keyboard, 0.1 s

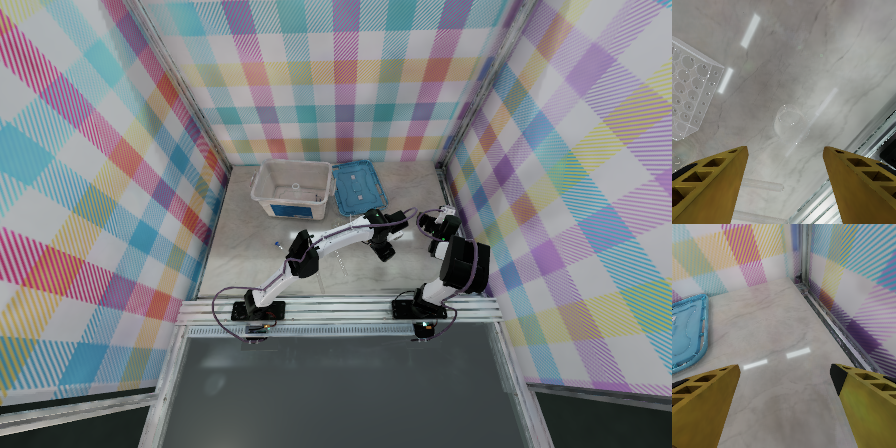R 412 877 542, 15 45 88, 97 13 -22, 93. L 158 865 393, 16 98 10, 55 0 -84, 72. Camera 963, -1 86 51, 100 2 0

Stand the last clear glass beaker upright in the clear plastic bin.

L> d6 f6 l1
